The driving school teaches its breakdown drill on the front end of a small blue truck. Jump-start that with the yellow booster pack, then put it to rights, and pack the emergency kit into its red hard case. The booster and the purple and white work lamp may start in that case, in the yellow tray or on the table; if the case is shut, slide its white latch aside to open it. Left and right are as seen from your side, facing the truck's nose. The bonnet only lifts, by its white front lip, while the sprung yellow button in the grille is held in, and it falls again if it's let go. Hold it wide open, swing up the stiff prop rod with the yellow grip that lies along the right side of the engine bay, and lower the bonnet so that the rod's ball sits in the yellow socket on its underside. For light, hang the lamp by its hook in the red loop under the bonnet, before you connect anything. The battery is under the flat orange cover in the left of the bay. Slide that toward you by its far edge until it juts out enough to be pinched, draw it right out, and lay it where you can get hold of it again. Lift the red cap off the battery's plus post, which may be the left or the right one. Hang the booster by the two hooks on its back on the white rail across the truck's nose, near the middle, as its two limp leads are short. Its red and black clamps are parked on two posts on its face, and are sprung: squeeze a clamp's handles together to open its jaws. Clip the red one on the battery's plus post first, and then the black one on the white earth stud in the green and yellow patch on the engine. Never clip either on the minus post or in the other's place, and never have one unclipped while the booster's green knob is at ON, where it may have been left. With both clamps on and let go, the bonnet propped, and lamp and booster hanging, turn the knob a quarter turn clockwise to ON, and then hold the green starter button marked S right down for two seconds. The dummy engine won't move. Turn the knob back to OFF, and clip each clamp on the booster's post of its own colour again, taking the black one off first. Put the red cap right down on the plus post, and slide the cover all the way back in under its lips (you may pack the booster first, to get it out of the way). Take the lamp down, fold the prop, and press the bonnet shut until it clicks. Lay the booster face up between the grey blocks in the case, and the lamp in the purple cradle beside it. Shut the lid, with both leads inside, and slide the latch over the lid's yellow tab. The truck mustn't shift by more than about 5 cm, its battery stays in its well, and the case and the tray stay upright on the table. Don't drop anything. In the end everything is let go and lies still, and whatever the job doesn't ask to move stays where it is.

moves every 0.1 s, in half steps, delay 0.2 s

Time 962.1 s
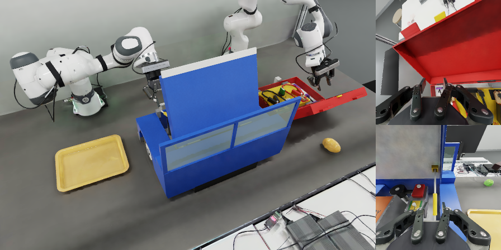C545 R472693473530566431409499459042e342654472 L683716532546586478412540474052e602601632

L450444465491520485500
L462454474493516488500
L456452477493518490500
L452448479493520490500
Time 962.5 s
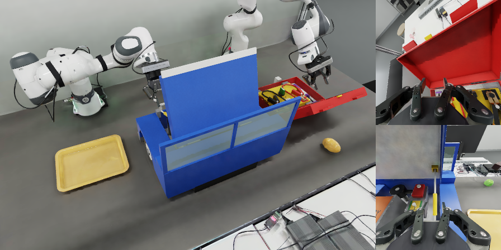C545 R472693473530566431409499459042e342654472 L675710527550581470413546480052e600600636

L442442476493522488500
L455452481495516490500
L451448483495516490500
L449446483497518490500
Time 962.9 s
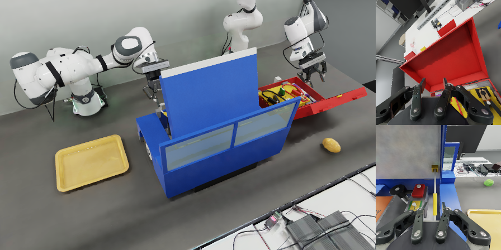C545 R472693473530566431409499459042e342654472 L666704523550578462414550488052e597598641

L441442484497522490500
L455452487497518492500
L453448489499520490500
L451444491501522490500
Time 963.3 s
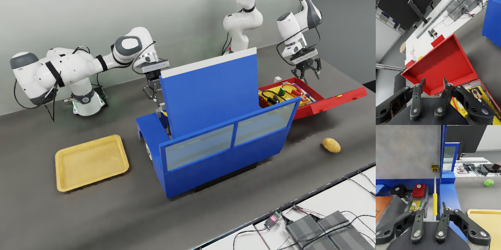C545 R472693473530566431409499459042e342654472 L656697521549575456415552495052e595597647

L441438488501526490500
L455448491501520492500
L453446491502520494500
L449446491502520494500
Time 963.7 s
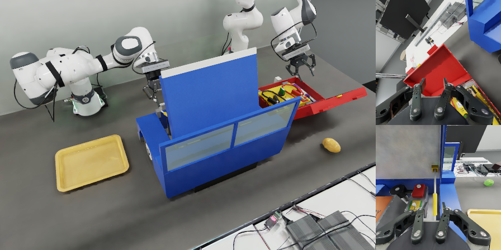C545 R472693473530566431409499459042e342654472 L647690519546573449417556504052e593596653

L439440490504524494500
L453450493504518496500
L449448493504518498500
L447446492504520498500
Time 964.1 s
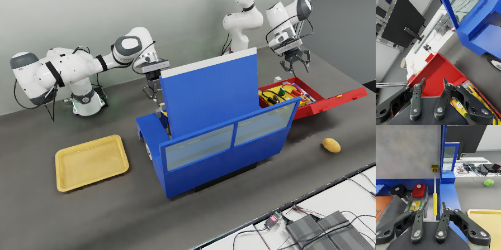C545 R472693473530566431409499459042e342654472 L637684517542571444420558513052e592596658

L437440488504524498500
L453450491504520498500
L453448491504520500500
L451444489504522500500
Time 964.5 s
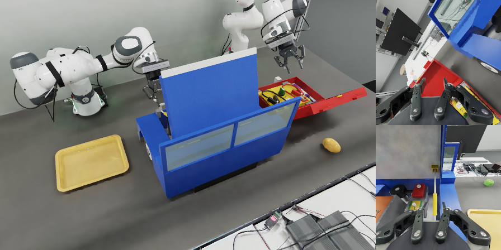C545 R472693473530566431409499459042e342654472 L627677516537571440423559522052e592597664

L441438486504526500500
L457446487504520500500
L455442485504520502500
L452436479504522502500
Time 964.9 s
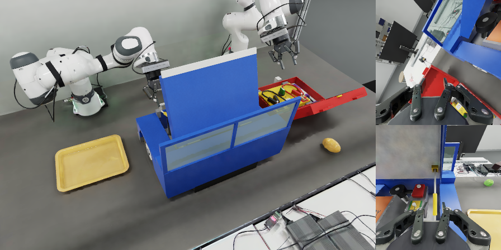C545 R472693473530566431409499459042e342654472 L618671515530571437426559532052e593597668

L444428472504526502500
L458438473504520500500
L454436471504520500500
L450434469506524502500
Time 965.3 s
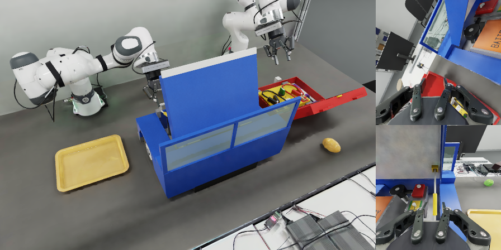C545 R472693473530566431409499459042e342654472 L609664514522572435430558541052e596598671

L440426468506528502500
L456436471504522502500
L454434469504522502500
L448432467504524504500
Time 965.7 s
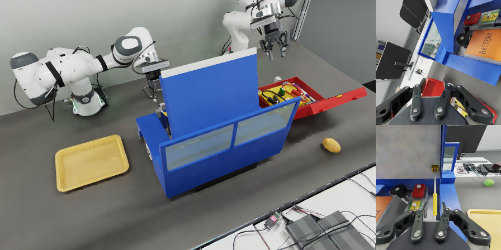C545 R472693473530566431409499459042e342654472 L600658512515574434435557550052e599598671

L437426464506528504500
L452436465504522504500
L449434461504522504500
L445434458506524504500
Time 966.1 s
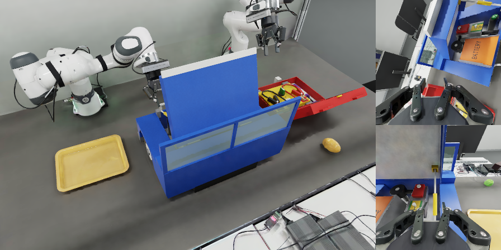C545 R472693473530566431409500459042e342654472 L591650510506575434440556558052e602599670

L435428452506528504500
L449440453504522502500
L446440445504522502500
L446446441506522502500
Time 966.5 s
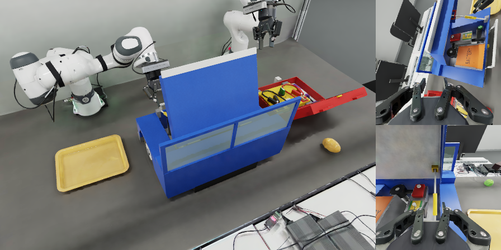C545 R472693473530566431409500459042e342654472 L583642508497577436446553565052e604599668

L446446439506522502500
L450448439504518500500
L454452443502516500500
L460458447502514500500
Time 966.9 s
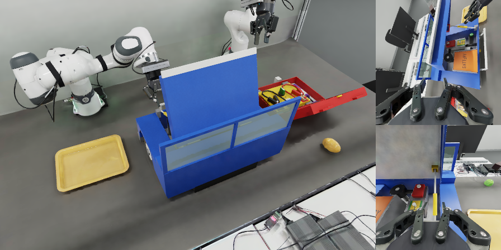C545 R472693473530566431409500459042e342654472 L576636506489578438451550572052e604598664

L467464452502514500500
L471468456502512500500
L473470458502510500500
L473470458500510500500
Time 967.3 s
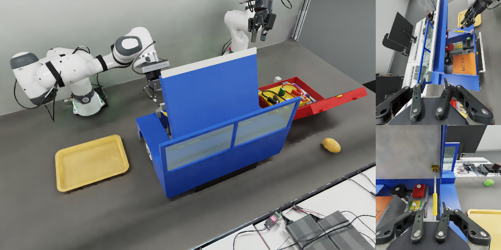C545 R472693473530566431409500459042e342654472 L571633503485579440455548575052e603598659

L471470458500510500500
L471470460500510498500
L475474462500508498500
L479478463500508498500
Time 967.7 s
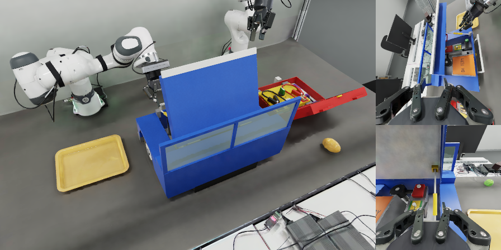C545 R472693473530566431409500459042e342654472 L569631502483579441457548577052e602597657

L482482465500506500500
L484484465
L486484467
L486482467
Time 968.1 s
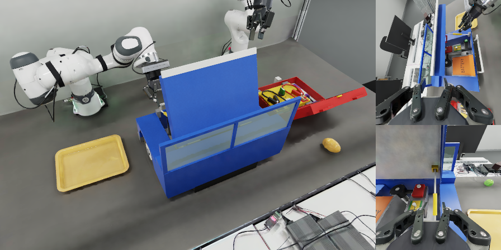C545 R472693473530566431409500459042e342654472 L568630502483579442458547577052e601597656

L488484469
L490484473
L493486480
L497488490
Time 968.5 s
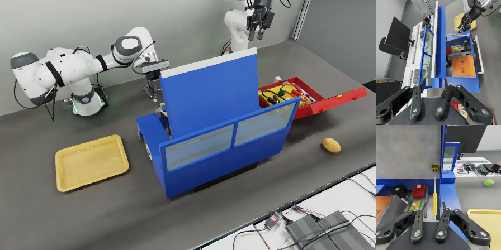C545 R472693473530566431409499459042e342654472 L567629499481580443459547578052e599597654

L502492500
L504496506
L505500508
L503502508
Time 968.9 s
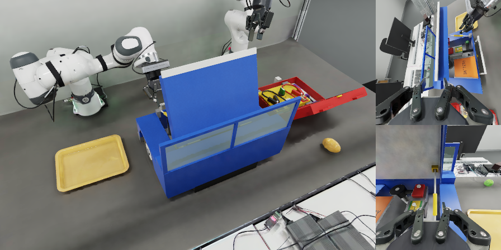C545 R472693473530566431409499459042e342654472 L566628497482579442460548578052e597597651

L501502508
L499502508
L499502508
L499502508
L499502508
L499502508
L499502508
L499502508
L498500506
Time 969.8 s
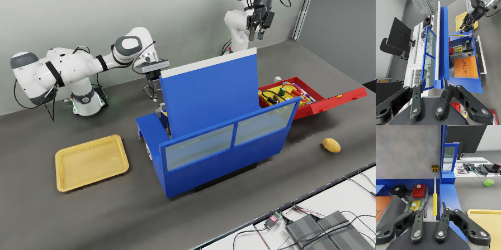C545 R472693473530566431409499459042e342654472 L567628497482579442459548578052e597597651

L498500504
hold
hold
hold
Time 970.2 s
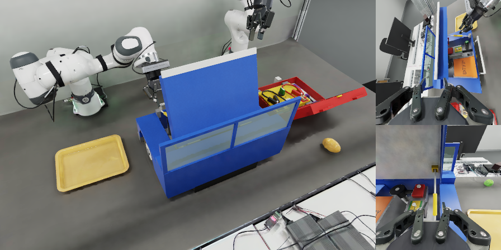C545 R472693473530566431409499459042e342654472 L567628498481579442459547578052e598597652

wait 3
R509514487 L495514484
R518528477 L488526477
R518526475 L486528475
R520524471 L488532467
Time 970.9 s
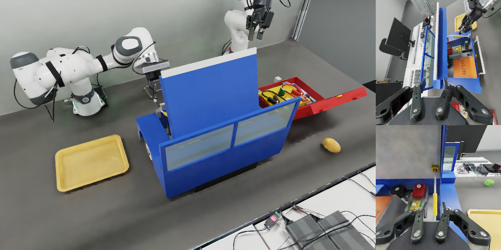C545 R472694472530566432409499459042e342654472 L566628498481579442460547578052e598597652

R522518472 L489532463
R522516474 L493530458
R519510483 L495524462
R517508485 L500522464
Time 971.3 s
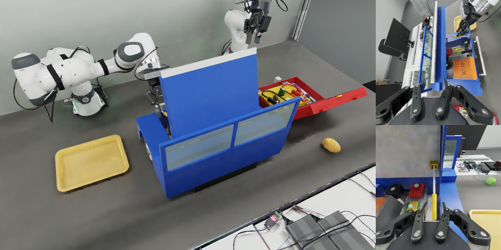C545 R474699468529568432408500460042e342655472 L564632497480579442460547579052e597597652

R517504487496496498500 L500518466
R517506487496496498500 L500518466
R517508487496496498500 L500518466
R515508487496496498500 L500520464
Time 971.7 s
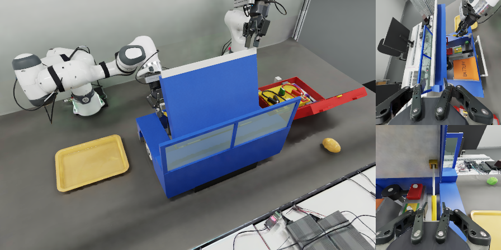C545 R475701466529568432408500461042e342656472 L563635495480579442460547579052e596597650

R515508489496496498500 L500520466
R514504493496496500500 L500516470
R512500497496496500500 L500510474
R512498499496496500500 L500506476
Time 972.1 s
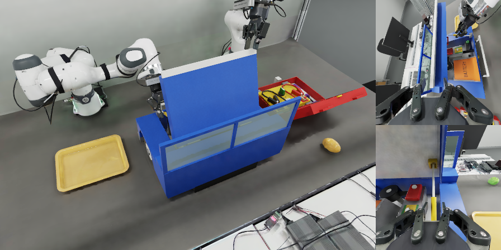C545 R476703464529567432408500461042e343656471 L563637493480579442460547579052e595597649

R512496501496496498500 L502504476
R510496501496496500500 L502504476
R508500501 L503504478
R504502502 L501502482
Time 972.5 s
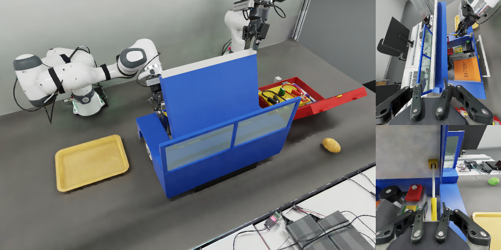C545 R476702464529567432408500461042e343657471 L563637493480579442460547578052e594597648

L499496486
L499494492
L502496496
hold
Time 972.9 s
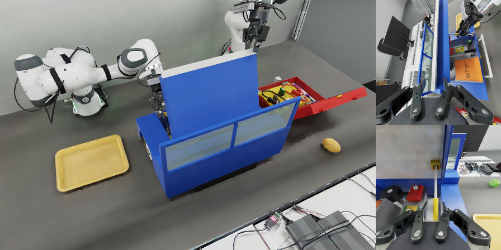C545 R477702464530566431409499460042e344657471 L563638490481579442459548578052e593597646

L502500504
L500500506
L500500506
L500500506
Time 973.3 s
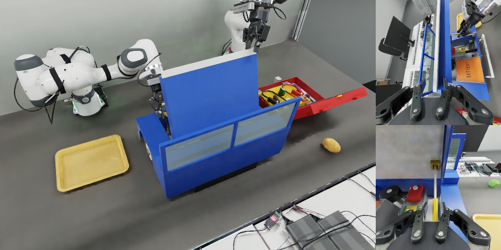C545 R477702463530566431408499460042e344657471 L563638489482579441459548578052e593597646

L500500506
L500500506
L500500504
L500500504
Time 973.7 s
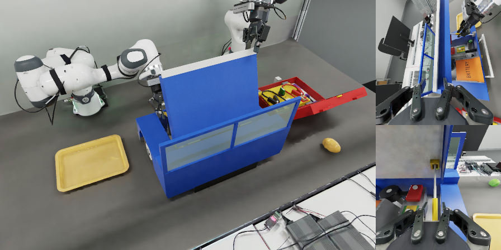C545 R477703463530566431408499460042e344658471 L563638489482579442459548578052e593597646

R500496500 L500498504
R500494500
R500496500
hold
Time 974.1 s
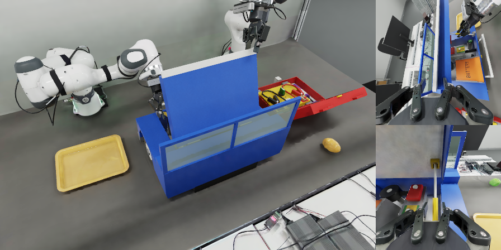C545 R477703464530567432409500460042e344659471 L563638490482579442459548578052e593597646

hold
hold
R498500500498500500460 L500500504500500500460
R498500500498500500460 L500500504500500500460
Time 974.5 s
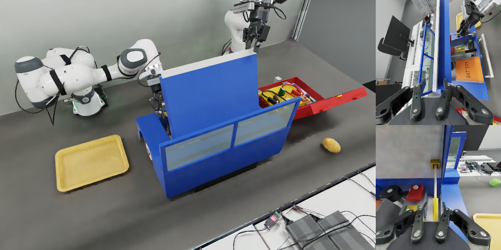C545 R477702464530566432409500460042e344658471 L563638490482579442459548578052e593597646

R498500500498500500460 L500500504500500500460
R498500500500500500475 L500500504500500500464
R500500500500498498484 L500502502500500500480
R500500500500498498484 L500500500498500500487
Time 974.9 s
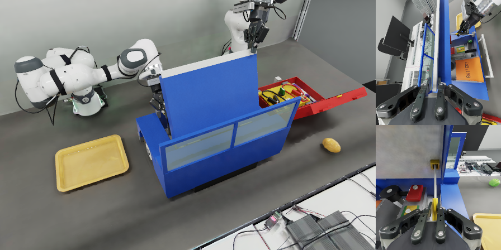C545 R477702464530566431408500460015e344658471 L563638490482579442460548578017e593597646

R500500500500498498484 L500500500498500500487
L500500500498500500487
hold
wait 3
L507494485502500504490
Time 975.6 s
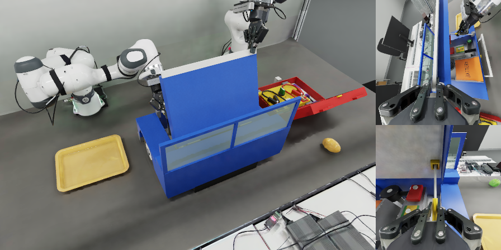C545 R477702464530566431409500459015e343658471 L563638490481580442460548578013e593597646

L514488469507500510490
L521484454511498513490
L528478438513496513490
L535474423511492509490
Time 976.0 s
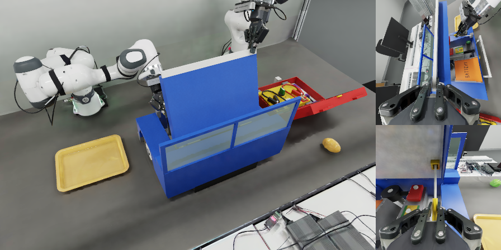C545 R477702464531566432409500459015e343659471 L563638490477580444460545580012e592597645

L540470409509492507490
L542472405509490507490
L543472401509490507490
L536478415504490504490
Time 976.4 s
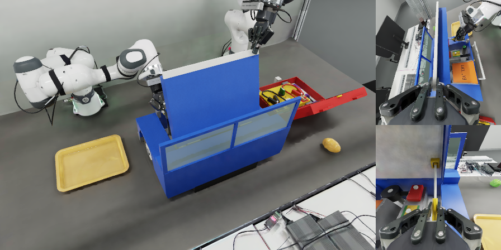C545 R477702464531566432409500459015e343659471 L565636486469582451458534584012e588598637

L531484430502490498490
L524488442498490496490
L523490450496490494490
L521492452494490494490
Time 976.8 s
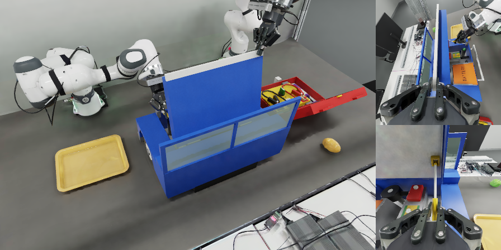C545 R477702464531566432409500459015e343659471 L567634480465583456457528586012e583601628

L521492454494490494490
R502506498504502504490 L519492457494490494490
R502514496508502505490 L517494461496490494490
R503526492519502509490 L512496471498492496490
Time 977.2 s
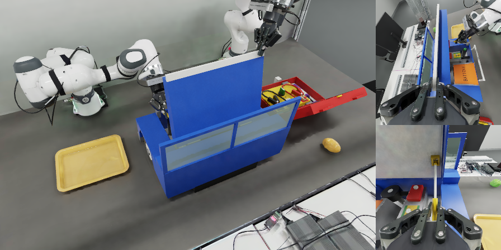C545 R477702464531566432409500459015e343659471 L568634479466583455456528585013e582602626

R505540488527502514490 L507498483498494498490
R507552485535502518490 L502502494
R507560483539502519490
R507566485541502519490e524520494 L498504502
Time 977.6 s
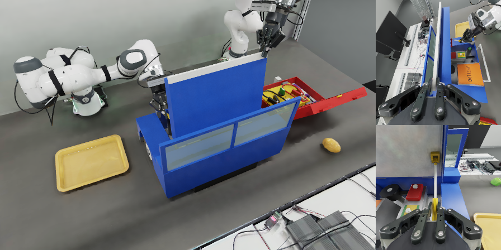C545 R477704463530570435409500459015e343659471 L570633474469582453454531583015e581603623

R505570488541502519490e526516496 L498504502
R503572492539502519490 L498504502
R502572496535502520490 L498504504
R500568498529502518490 L496504504
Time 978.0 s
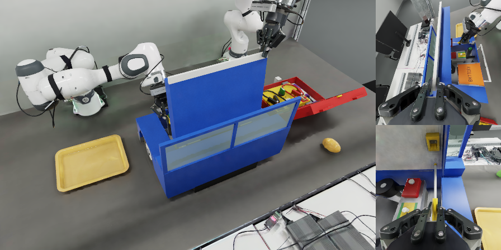C545 R478710461525581448409502458016e344661470 L570632474469582452454531583015e581603623

R500566502523502516490e524506498 L496504504
R498560504519502513490e520500501 L496504506
R498546504515500511490 L496504506
R498538506511500509490 L496504506
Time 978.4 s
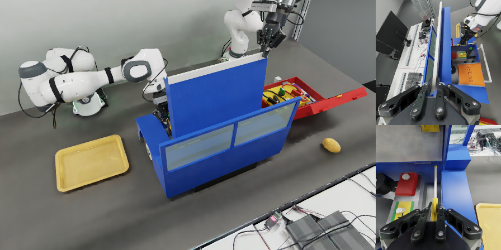C545 R479717460521587456409502459016e346663470 L570632474470582452453531583015e581603623

R496534506509500509490 L497504508
R497540508509500509490 L497504508
R497546508509500509490 L497504508
R497550508509500509490e514488503 L497504508
R497550508509500509490e514488503 L497504508
R497550508509500509490 L497504508
R497550508509500509490 L495504508
R497550508509500509490 L495504508
R497550508509500509490 L495504508
R497550508509500509490 L495504508
R497550508509500509490 L497504508
R497550508509500509490 L495504508
R496528506509500509490 L495504508
R498508502509500509490 L495504508
R498508502509500509526 L495504508
R498508502509500509526 L495504508
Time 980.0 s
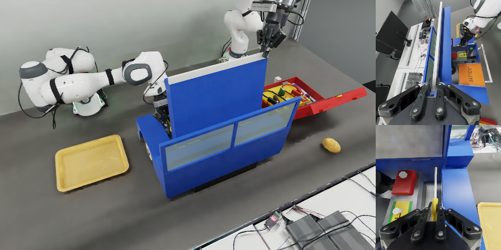C545 R479719460521588458409502459015e346663470 L570632473470582451453531582015e581603623

R498508502507500510526 L495504508
R498504500505500508517 L495504508
R498500500503500508506 L495504508
R498500500503500508500 L495504508
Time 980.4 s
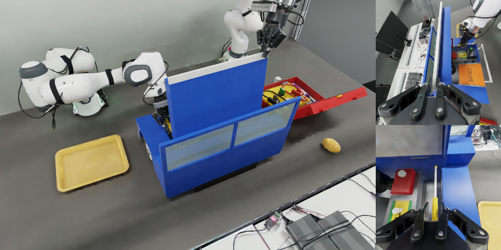C545 R478720461520590461409503459039e346663470 L570632473470582451453531582015e581603623

R500498498501500508500 L495504508
R500496496498500506500 L495504508
R500496496 L495504508
R500496496 L495504508
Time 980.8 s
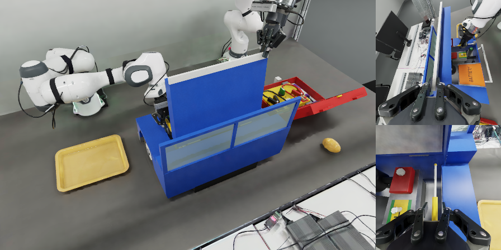C545 R478720461518591463409502459042e347662470 L570632473470582451453531582015e581603623

L495504508
L495504508
R498504500 L495504508
R498506502 L495504508
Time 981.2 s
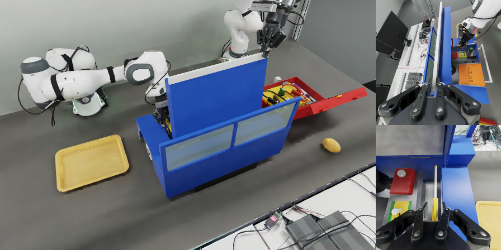C545 R478719460517591461409499459042e348659471 L570632473470582451453531582015e581603623

R498504502 L495504508
L495504508
L495504508
L495504508
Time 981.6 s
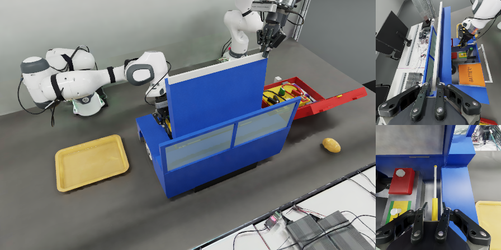C545 R478720460516591461409499459042e348659471 L570632473470582451453532582015e581603623

L495504508
L495504508
L495504508
R500500504 L495504508
R500502506 L495504508
R500502506 L495504508
R500502506 L495504508
R500502506 L495504508
R500502506 L495504508
R500500504 L495504508
L495504508
L495504508
L495504508
L495504508
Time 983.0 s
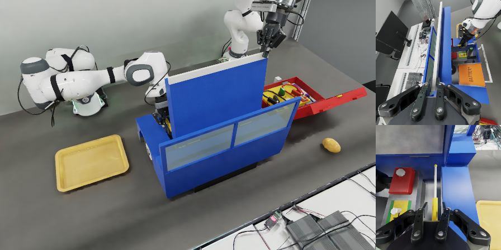C545 R478720461517591462409500459042e348660470 L570632473470582451453532582015e581603623

L495504508
L495504508
L495504508
L495504508
R496488504 L495504508
R495474508 L495504508
R489450519 L495504508
R486430529 L495504508
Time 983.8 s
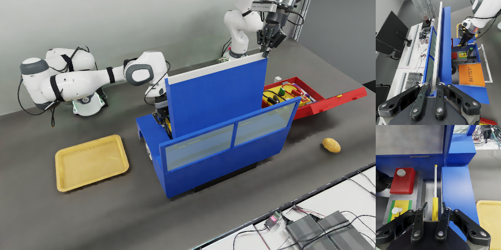C545 R478719461518591462409500459042e348660470 L570632473470582451453532582015e581603623

R470424538498500502540 L495504508
R459424543496500502540 L495504508
R462448531496500502540e475448518 L495504508
R446464530492500503529e457446519 L495504508
